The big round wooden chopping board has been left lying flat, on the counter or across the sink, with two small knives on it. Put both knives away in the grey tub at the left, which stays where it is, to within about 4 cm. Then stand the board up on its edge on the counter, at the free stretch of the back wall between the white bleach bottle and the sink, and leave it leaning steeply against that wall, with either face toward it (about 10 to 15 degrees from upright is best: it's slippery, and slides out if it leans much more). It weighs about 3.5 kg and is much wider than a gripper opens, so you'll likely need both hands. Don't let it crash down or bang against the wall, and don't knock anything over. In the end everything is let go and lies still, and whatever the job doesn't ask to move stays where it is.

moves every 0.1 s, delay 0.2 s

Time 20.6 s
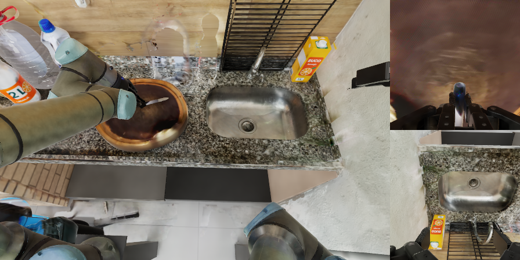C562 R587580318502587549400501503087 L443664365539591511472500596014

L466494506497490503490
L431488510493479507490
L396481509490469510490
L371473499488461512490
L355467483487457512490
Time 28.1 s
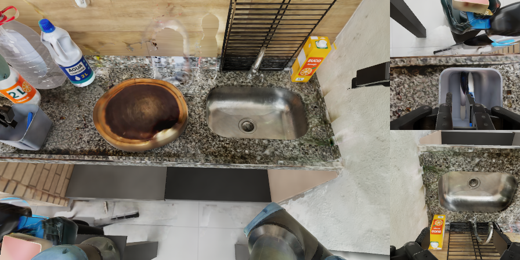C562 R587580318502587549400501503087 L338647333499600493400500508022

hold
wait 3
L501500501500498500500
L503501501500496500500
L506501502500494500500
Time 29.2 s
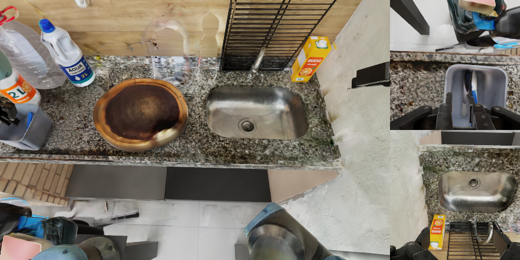C562 R587580318502587549400501503087 L341647335500600493400500499022

L514504503500486501500
L515504503500485501500
L516504503500484501500
L517505503501483502500
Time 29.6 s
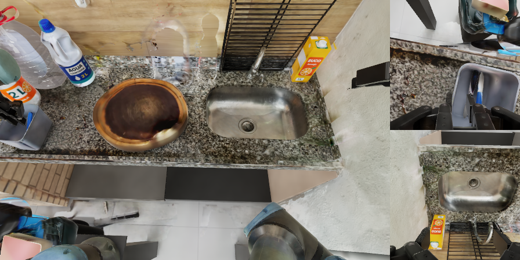C562 R587580318502587549400501503087 L346648336499600494402498482022

L519506503501481502500
L520506503501480502500
L520506503500479501500
L521506503501478501500
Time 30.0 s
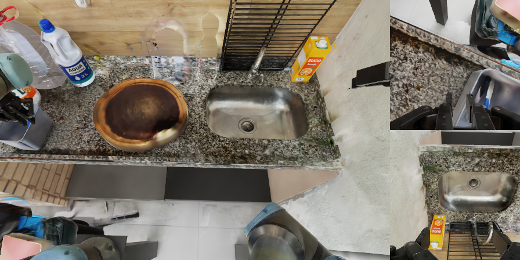C562 R587580318502587549400501503087 L352650337499600494409496459022

L522506502501478501500
L523507501501477501500
L523507501501477501500
L523507501501476501500
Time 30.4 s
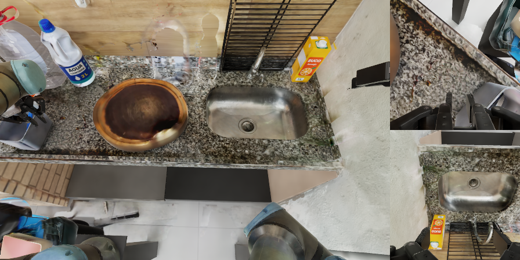C562 R587580318502587549400501503087 L360653338499600495424496436022

L523507500501476501500
L524507499501475501500
L524507499501475501500
L524507499501475501500
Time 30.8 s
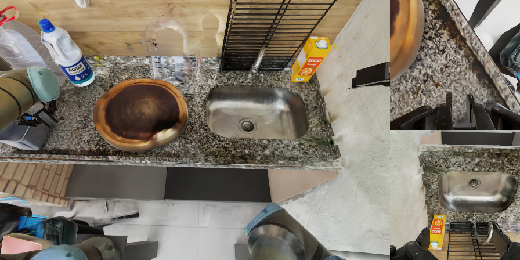C562 R587580318502587549400501503087 L369655338499600496447496415022

L523507498501476501500
L522507497501476501500
L522507497501476501500
L521507497501475501500
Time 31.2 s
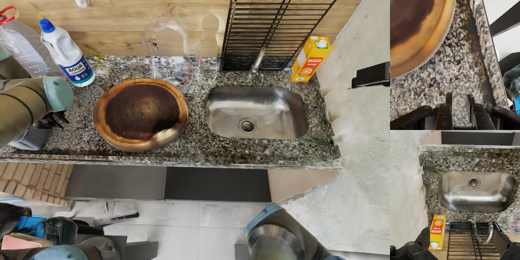C562 R587580318502587549400501503087 L377658338499600497476497403022

L521507496501476500500
L520506496501477500500
L520506496501478500500
L520506496501478501500
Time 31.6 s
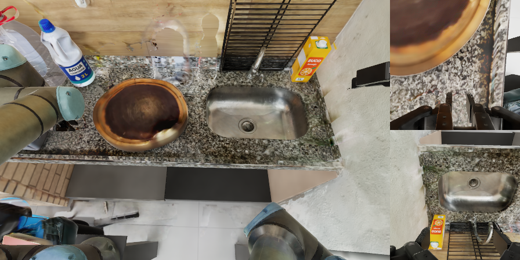C562 R587580318502587549400501503087 L385660337499600498507498400022

L518506495501478500500
L517506495501479500500
L516506495501480500500
L516506495500482500500
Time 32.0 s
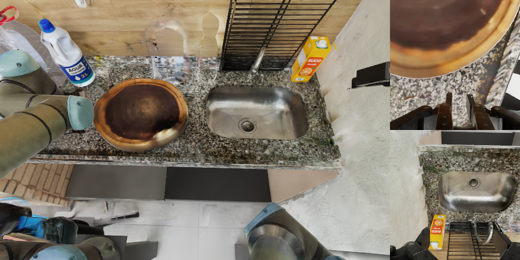C562 R587580318502587549400501503087 L392663335500600499534499406022

L514505495500483500500
L512504495500484500500
L511504495501485500500
L510504495501487500500
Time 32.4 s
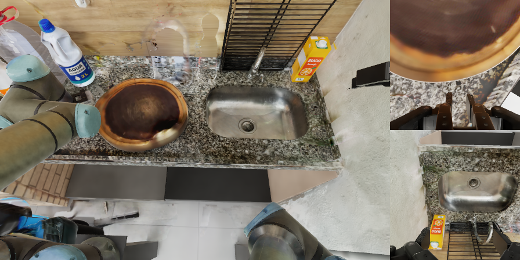C562 R587580318502587549400501503087 L398665334500600499554499416022

L509504496501488500500
L508503497500490500500
L507502497500491500500
L505502497500493500500
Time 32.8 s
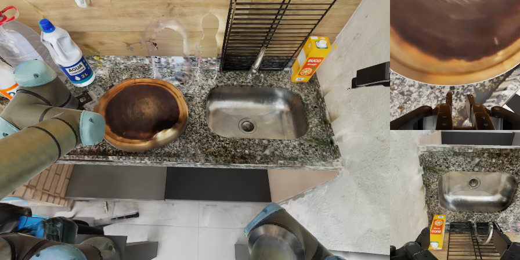C562 R587580318502587549400501503087 L401666332500600500567500426022

L504501497500495500500
L502501499
hold
hold
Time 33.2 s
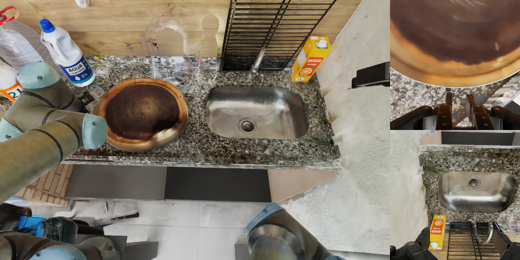C562 R587580318502587549400501503087 L403666332500600500572500430022

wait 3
R500501503500498499500
R500503510498494498500
R499506522496487495500
R496511535494480492500
R490517548493473490500
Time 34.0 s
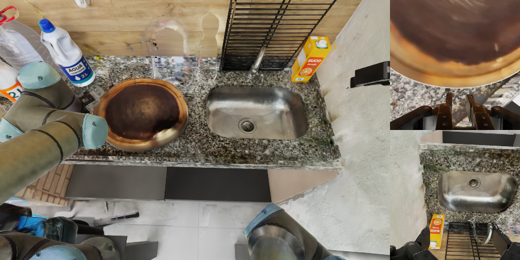C562 R587581322501588547400504496087 L403666332500600500572500430022

R482525560492468488500
R470534571492463486500
R455544579492459484500
R437554583493457483500
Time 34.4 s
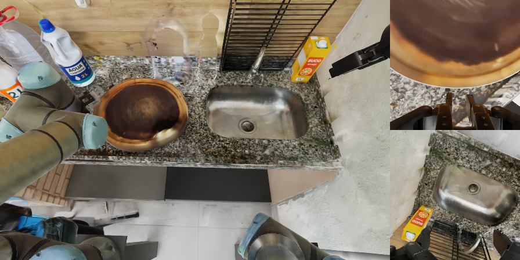C562 R580589342498592539411516458087 L403666332500600500572500430022

R419564581493455482500
R402574574494455481500
R389581562495455481500
R380585547496456482500
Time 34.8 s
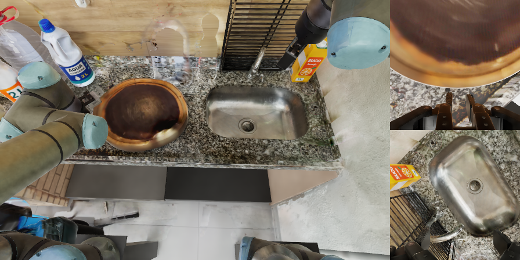C562 R553612371501595530453527416087 L403666332500600500572500430022

R378585531496459483500
R383583516497462484500
R394576503498467486500
R412565495499473489500
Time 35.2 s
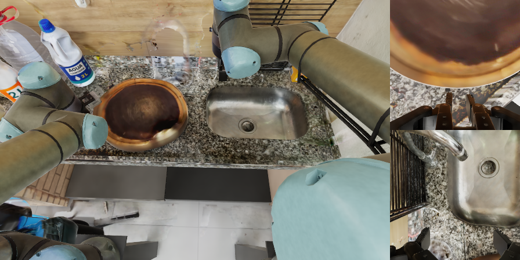C562 R509643384507596527509527404087 L403666332500600500572500430022

R433550492500480491500
R459531493500488495500
R482513497500494498500
R496503500
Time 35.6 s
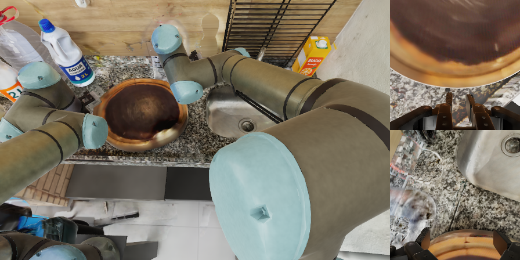C562 R482662381510595529538523411087 L403666332500600500572500430022

hold
hold
hold
R499502506497496499500 L500500500500500500540
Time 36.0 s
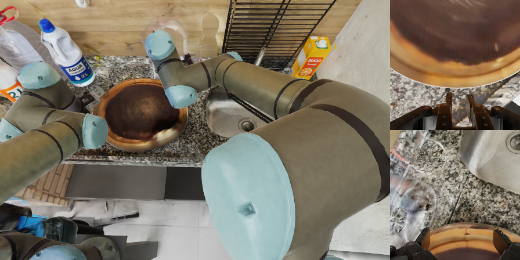C562 R481663381510595529540523411087 L403666332500600500572500430022

R498503511495492499500 L500500500500500500540
R497504514493490499500 L500500500500500500540
R497504513493490499500 L500500500500500500540
R496504515493490499500 L500500500500500500538
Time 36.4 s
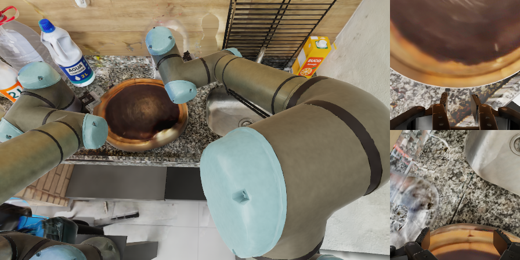C562 R480664384509596525547519414087 L403666332500600500572500430049

R497503514493490499500 L500500500500500500525
R497504514493490499500 L500500500500500500513
R497504514492489499500
R497504514493489499500
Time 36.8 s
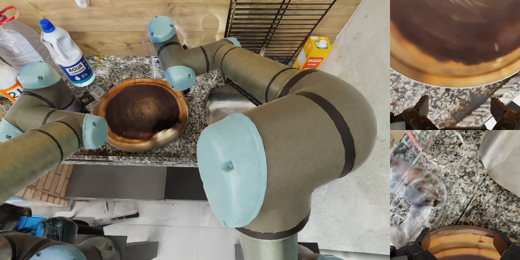C562 R479665389508598518557510419087 L403666332500600500572500430087

R497505513493490499500 L500506500
R497507513494490499500 L500511500
R497507512494492499500 L500513500
R498511507497495499500 L500511500
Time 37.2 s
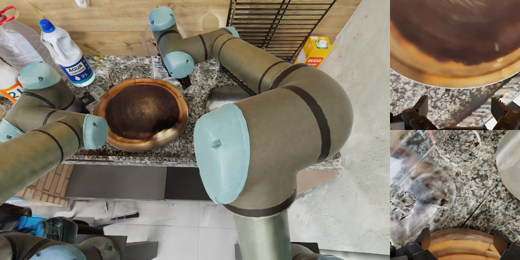C562 R478667394507599510568502427087 L403668332500600500572500430087

R499514503 L500511500
R499517501 L500511500
R499516500 L500510500
R499516499 L500512500
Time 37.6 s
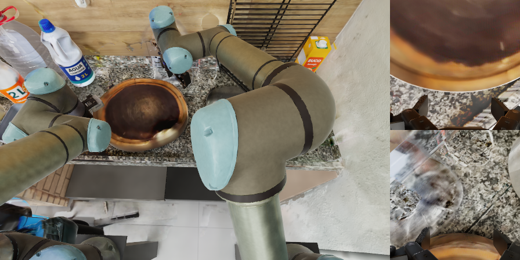C562 R477671396507599508571500430087 L403672332500600500572500430087

R499517499 L501515501
R498518498 L501517501
R499513498 L501511501
R497508496 L502506502
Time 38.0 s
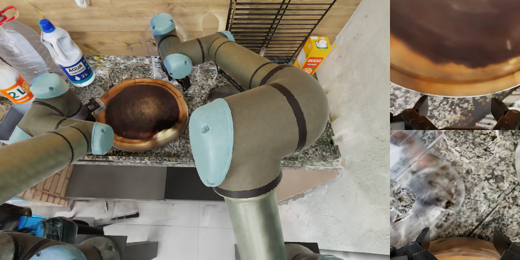C562 R477677396507599508571500430087 L403677332500600500572500430087

R495505495 L505503505
R501503493499503500500 L505503508500502500500
R509502492499505500500 L504501511500504500500
R514501491499506501500 L504499512501506500500
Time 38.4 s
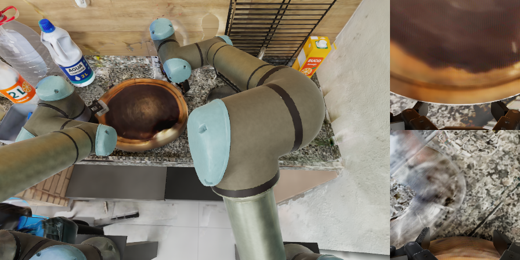C562 R476679395508599508571500429087 L404680333500600499572500430087

R514499491500506501500 L504498513501507499500
R513498492500506501500 L505498512501507499500
R514498491499507501500 L505498513501507499500
R512499492499506501500 L504498511500506500500
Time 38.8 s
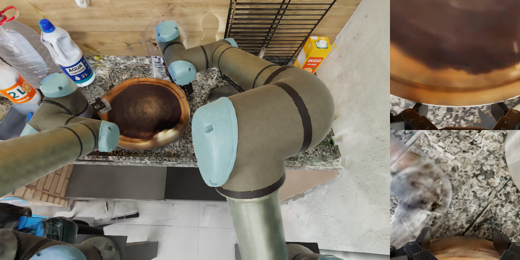C562 R482680392508600506564500424087 L404680336500600499566500425087

R512499491499506501500 L504499513500507500500
R512499491500506500500 L505499513500507500500
R513498490500506501500 L506499514501507500500
R513499490500507501500 L506498514501507499500
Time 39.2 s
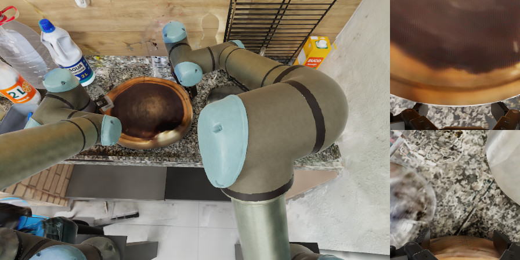C562 R487680390507600505558500419087 L405680340500600499560499420087

R512499490499506501500 L506498514501507499500
R512499490499507501500 L506498514501507499500
R509499492499505501500 L505499511500506500500
R509498491500505501500 L505499512500506500500
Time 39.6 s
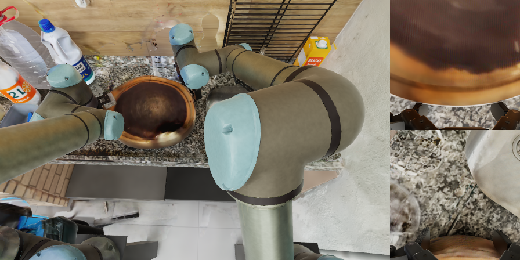C562 R492680387507600504551500414087 L407680344500600500553500415087

R509498491500506501500 L506499513500506500500
R512498489500507501500 L508498515501508499500
R511499490500507501500 L508498515501508499500
R511499489500507501500 L508498515501508499500
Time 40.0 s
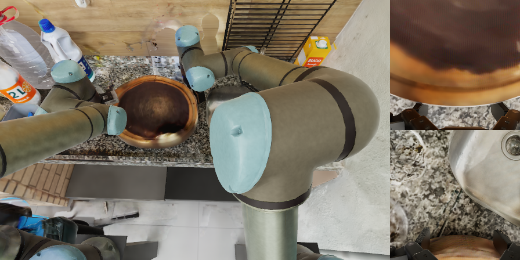C562 R496680384506600503544500410087 L408680348499600499546500411087

R511499489499507501500 L508499515500507500500
R510499488499507501500 L508499515500508500500
R510499488499507501500 L508499515500508500500
R510498488500508501500 L509499516501509499500
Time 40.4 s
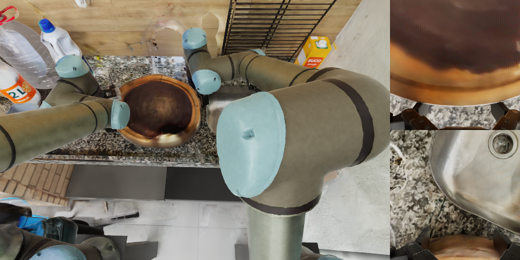C562 R501680381506600502536500407087 L410680353499600499538500407087

R510498488500508501500 L510499516500508499500
R510498488500508501500 L510499516500509499500
R508499490500506501500 L509498513500507500500
R507499490500506501500 L509499513501507500500
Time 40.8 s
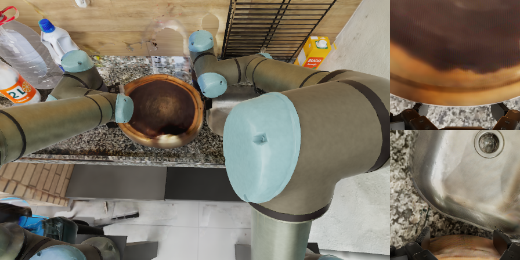C562 R505680376505600501526499403088 L412680358500600499528499404087

R506499490500507502500 L509499514500507500500
R508498488500508502500 L511499516500508499500
R507498488500508502500 L511499516500508499500
R507498488500507501500 L511499515500508499500
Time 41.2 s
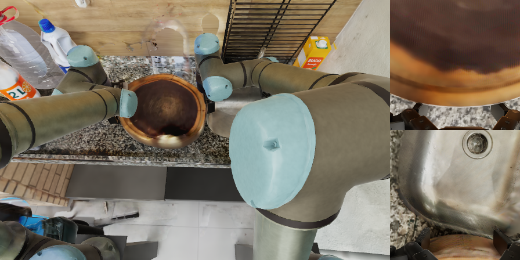C562 R509680373504600500517499402087 L414680363499600499520500402087

R506498491500506501500 L510499513500507499500
R505498491500506501500 L510499513500507499500
R505499490501507501500 L511499513501508500500
R505499489501508501500 L512499515500509500500
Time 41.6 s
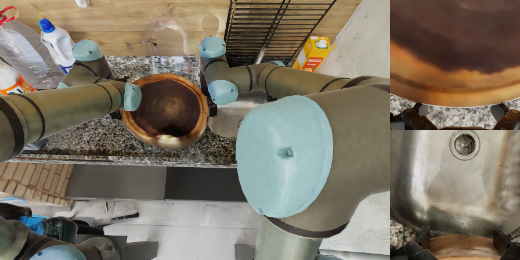C562 R512680369503600500509499400087 L417680368500600499511499401087

R505499489500508501500 L513499515500508500500
R505498489500507502500 L513499515500508499500
R504498490500507502500 L512499513500507499500
R503498490501507501500 L512499512500508499500
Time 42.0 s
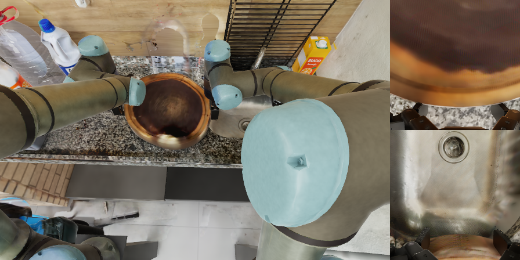C562 R515680365503600499499499400087 L420680373499600500502500400087

R502498490500507501500 L512499513500507499500
R503498489501507501500 L514499514500508499500
R503498490501507502500 L514499514500508499500
R502498490501507501500 L514499514500508500500
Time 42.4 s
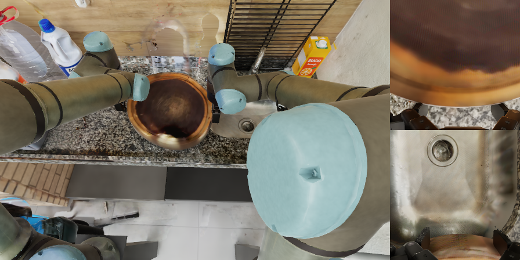C562 R517680362501600499490499400087 L423680377500600500493500400087

R502498490500507501500 L513500513500508500500
R501498491500507501500 L513500513500508500500
R501498490500507501500 L514500512500508499500
R501498491501507501500 L515499512500508499500
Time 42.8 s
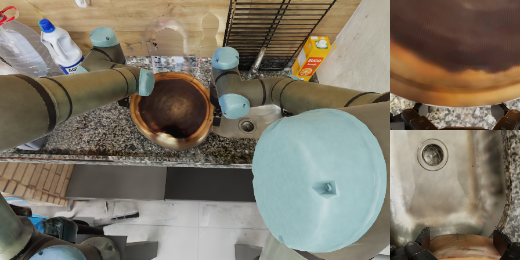C562 R518680358501600499481499402087 L426680382499600500483500401087

R501498490501507501500 L515499512500508499500
R501498491501507501500 L515499512500508499500
R500498491500507500500 L515500512500508499500
R500498492501507500500 L515500512500507500500
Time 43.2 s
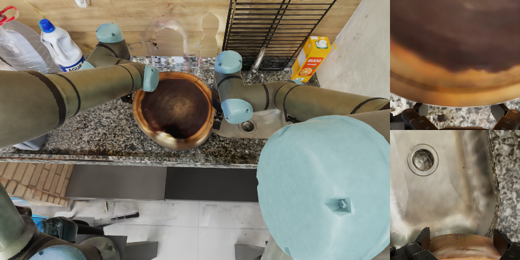C562 R519680354500600499473499404087 L430679387500600500474500403087

R499498491501507500500 L515500512500507500500
R498498491501507501500 L515500511499508500500
R498498491500507501500 L516500511499508499500
R498498491500507501500 L516500511500508499500
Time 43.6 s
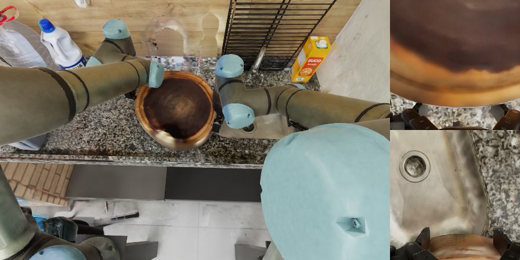C562 R520680351501600500464500407087 L434680391499600500466500406087

R499498491501507501500 L516500511500508499500
R498498495501505500500 L512499507500505499500
R498498496501505500500 L512499506499505500500
R497498495500506500500 L513500507500506500500
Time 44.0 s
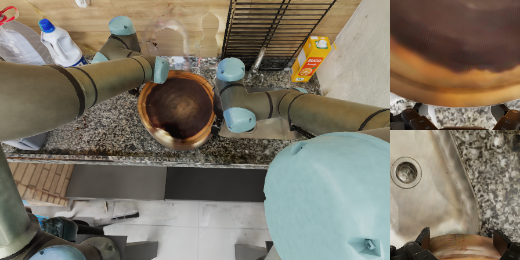C562 R520680347500600500456500410087 L438680395500600500458500409087

R496498492500507501500 L517500510500508500500
R496498493501507501500 L516500509500508499500
R496498494501506501500 L516500508499507499500
R496498495501506501500 L514500507499507499500
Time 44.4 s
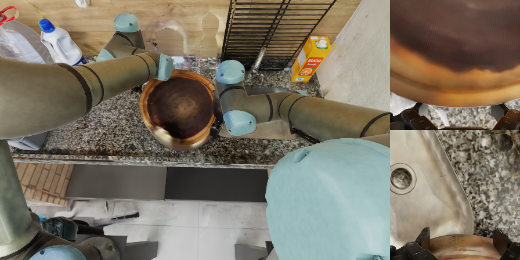C562 R520680345501600499449499414087 L442679399499600500451500413087

R497497495501505500500 L513500506499506499500
R497497496501504500500 L512500504500505499500
R497497497501504500500 L512501504500505500500
R496498498501504501500 L511501504500504500500
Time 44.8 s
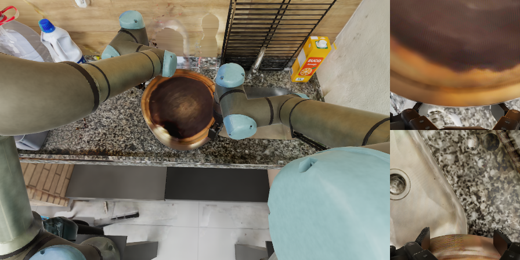C562 R520680342501600499444500417087 L445679402500600500445500416087

R496498497501504501500 L511501503499505500500
R496498498501503501500 L510500502499504499500
R496498498 L510500502499504499500
R497498499501502500500 L509501501499503499500
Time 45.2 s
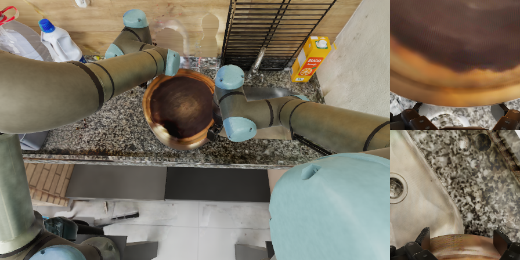C562 R519680341500600499440500420087 L447679404499600500441500419087

R497498499501502500500 L508501501
R497498499501502501500 L508501501499503500500
R497498500501502501500 L508501501
R497498500 L507500500500503500500
